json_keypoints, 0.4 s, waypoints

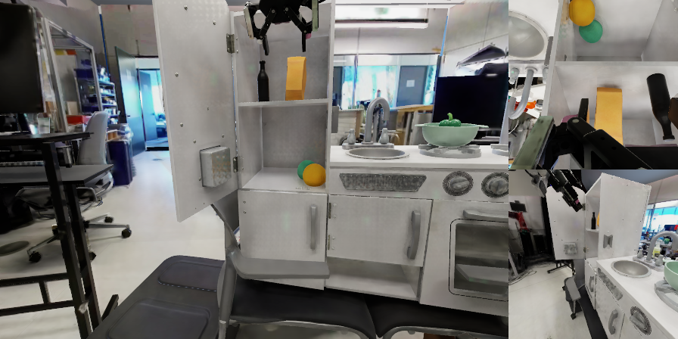R 772 142 259, 55 -35 -76, 53 85 -1, 78. Camera 230 390 130, 93 -29 -23, -30 -95 -4
{"arm": {"points": [706.1, 184.2, 349.9, 746.1, 100.5, 259.3, 798.0, 183.6, 258.5]}}

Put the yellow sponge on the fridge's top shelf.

{"arm": {"points": [692.4, 183.6, 347.1, 733.1, 99.0, 257.7, 786.1, 181.7, 257.5]}}
